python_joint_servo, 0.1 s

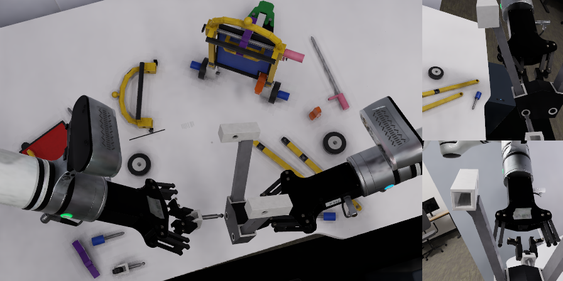R joints 13 103 -100 -61 115 87 -86, 227 -37 265, -8 98 -20, 91 -1 -41, 14. L joints -48 -76 130 72 -124 -75 61, 249 63 271, -31 -69 -66, -91 1 41, 16. Camera 163 50 978, 25 -7 -97, -27 -96 0
right.servo_j([0.222, 1.795, -1.746, -1.066, 2.005, 1.527, -1.504])
right.gripper.move(0.014)
left.servo_j([-0.832, -1.323, 2.273, 1.265, -2.165, -1.304, 1.071])
left.gripper.move(0.016)

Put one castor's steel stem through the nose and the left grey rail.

right.gripper.move(0.000)
left.servo_j([-0.829, -1.328, 2.274, 1.266, -2.162, -1.297, 1.073])
left.gripper.move(0.000)
